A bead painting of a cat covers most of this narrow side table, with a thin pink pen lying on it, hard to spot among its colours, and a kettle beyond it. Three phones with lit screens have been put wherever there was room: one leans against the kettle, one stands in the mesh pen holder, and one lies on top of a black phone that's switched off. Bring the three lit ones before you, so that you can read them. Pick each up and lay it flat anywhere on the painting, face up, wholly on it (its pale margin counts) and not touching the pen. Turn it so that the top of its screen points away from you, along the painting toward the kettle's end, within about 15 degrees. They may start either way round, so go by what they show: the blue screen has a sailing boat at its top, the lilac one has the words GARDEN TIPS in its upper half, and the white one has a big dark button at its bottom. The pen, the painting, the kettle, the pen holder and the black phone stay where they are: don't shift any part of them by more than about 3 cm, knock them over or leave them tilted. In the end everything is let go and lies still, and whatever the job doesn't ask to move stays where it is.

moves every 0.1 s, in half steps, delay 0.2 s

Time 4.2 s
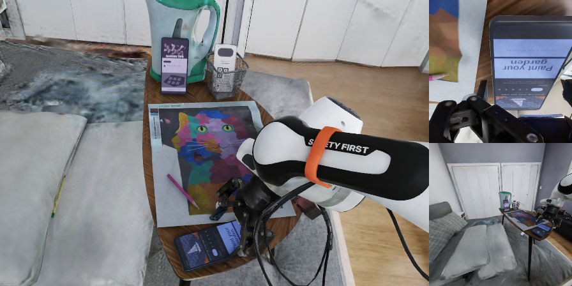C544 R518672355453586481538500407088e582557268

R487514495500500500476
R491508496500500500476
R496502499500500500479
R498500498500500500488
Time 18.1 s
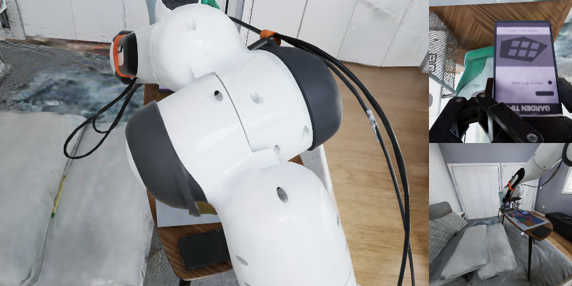C544 R488647474494580560401501489075e512566326

R514490450
R514492450496504503490
R514492452496504503490
R513494456496504503490
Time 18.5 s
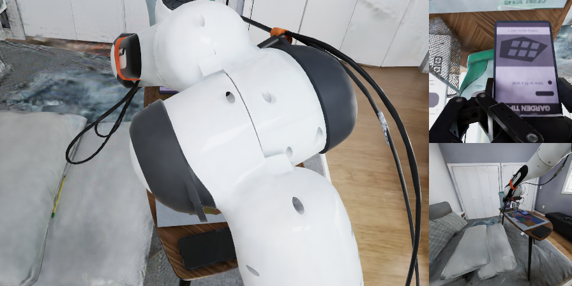C544 R488646470494580560401501489075e513563323

R513496463496504503490
R511498467495504503490
R512500471496504503490
R513500473496504501490
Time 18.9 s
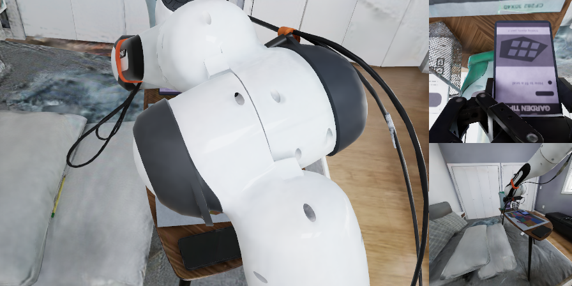C544 R488645468494580560401501489075e514562321

R513500473496504501490
R509500476
R505500483
R502500489
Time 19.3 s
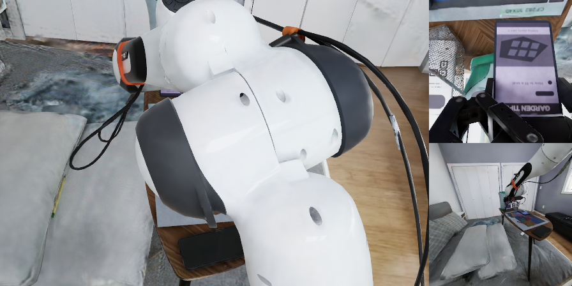C544 R490645466495581559400501490075e516560320

hold
hold
hold
R499500504
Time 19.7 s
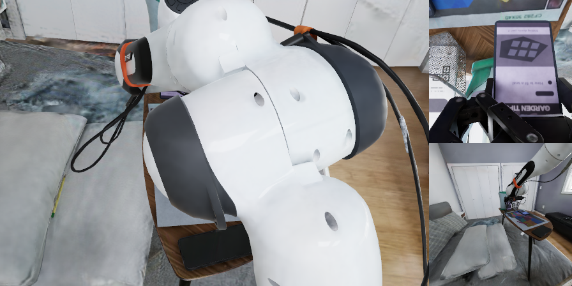C544 R490645464494581558400500490075e517559319

R501500504
R501500504
R501500504
R501500504
R501500504
R499500504
R499500504
R499500504
R499500504
R499500504
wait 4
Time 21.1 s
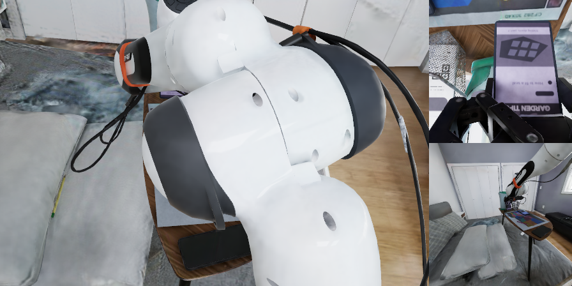C544 R490645465495581559400500490075e517560319

hold
hold
hold
R509498484492500500490
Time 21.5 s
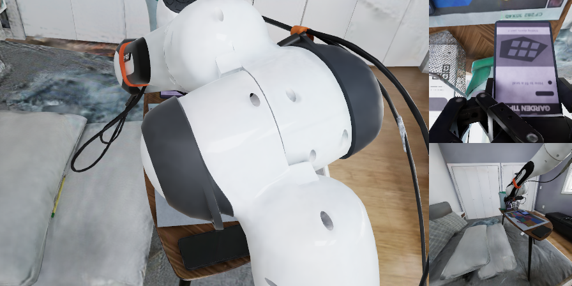C544 R490645465495581558400501490075e517560319

R516494470484500499490
R530496449469498498490
R537494431459496498490
R558500404447496499490
R574506384438492499490
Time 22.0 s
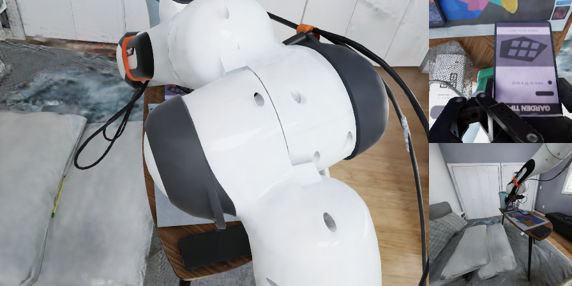C544 R495647459499590544400502492075e520558318

R589516371434490497490
R598524365434490497490
R600532363436488497490
R598538363438488497490
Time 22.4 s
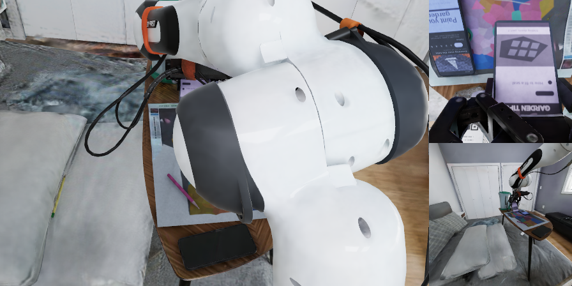C544 R508650443501599515400502492075e525556318

R594544366438488497490
R593548370438490497490
R588552381438490497490
R582556393438490495490
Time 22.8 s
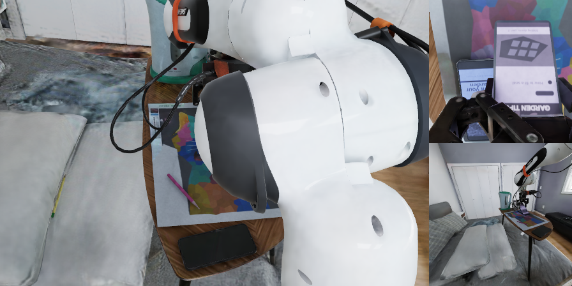C544 R526657419504597477401502490075e528556320

R564556415442490496490
R549554432446490495490
R533552452453492498490
R523550463457492501490
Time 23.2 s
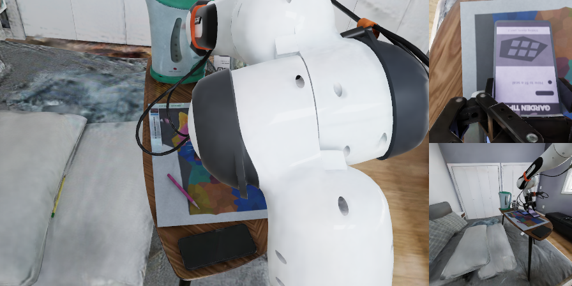C544 R538662405509588453401504487075e525560326

R512552477468494503490
R503554487477496505490
R495548495487496507490
R490540500492498510490
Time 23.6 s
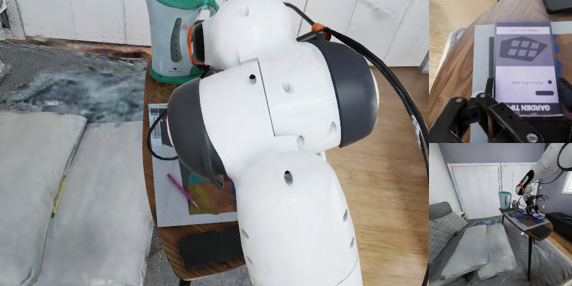C544 R543671400514577437401506485075e520568334

R486524501496498511490
R484514503499498513490
R486506503499498513490
R484504501501498512490
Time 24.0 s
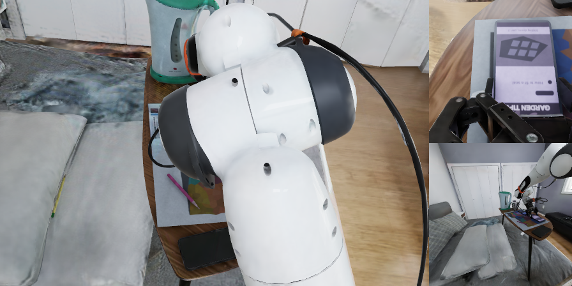C544 R543674400515575436401506484075e518571337

R486506501499500513490
R485506499499500513490
R489504498500500510490
R494502499499500506490
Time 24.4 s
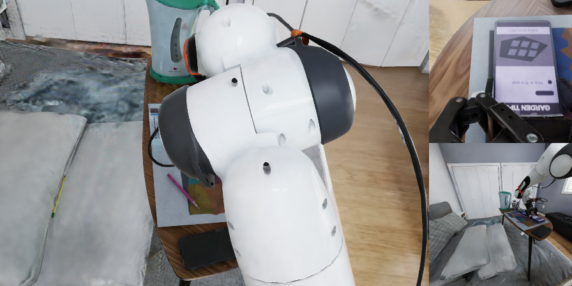C544 R542675400513575436401503484075e519571338

R496500499
R496498499
R496496499
R497496496
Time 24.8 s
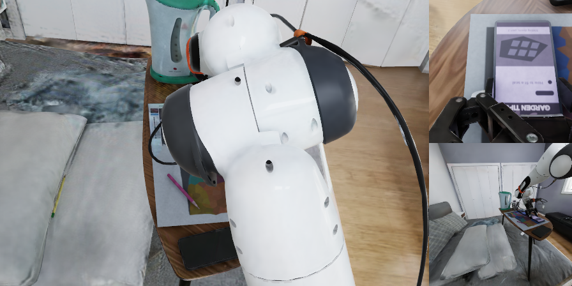C544 R542675400511576436401501484075e519571338

R499496496
R499498496
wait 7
R502500498500500498514
R500500498500500498514
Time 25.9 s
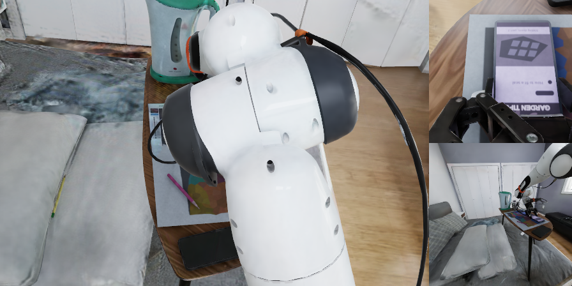C544 R541675400511576435401500484075e519571338

R500490498500500500514
R500482500502500498506
R500464502
R503448504504500497500
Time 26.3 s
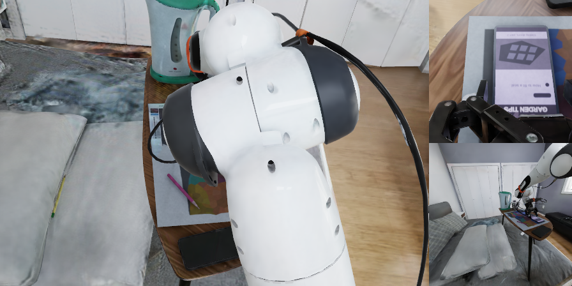C544 R541673400510576435401499484089e520570337

R501440522516500499500
R498436541529500500500
R493438565546502503500
R491442582556502503500
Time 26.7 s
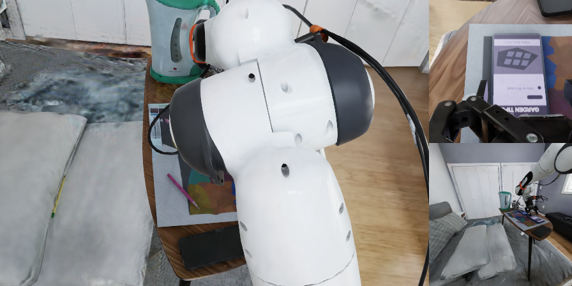C544 R540666401508578439401499485089e523566333

R483440604566502504500
R478438621571504508500
R472436639575504509500
R472434649575504507500
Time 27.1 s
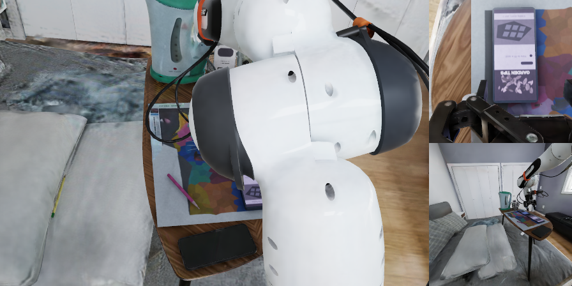C544 R536654419504595470401499486089e530558324

R471438655573504505500
R470440660573504505500
R467446664573504505500
R463450665575504505500
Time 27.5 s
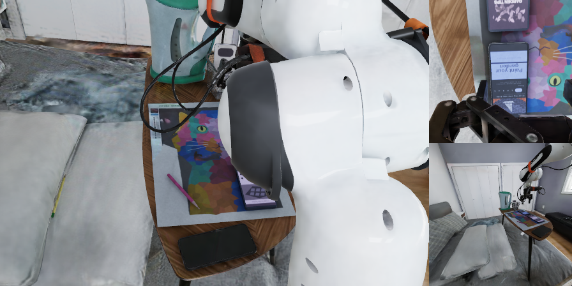C544 R532642443498600508401499489089e534555319

R463458657575504505500
R466464648575504505500
R475478624566504504500
R485490605560502502500
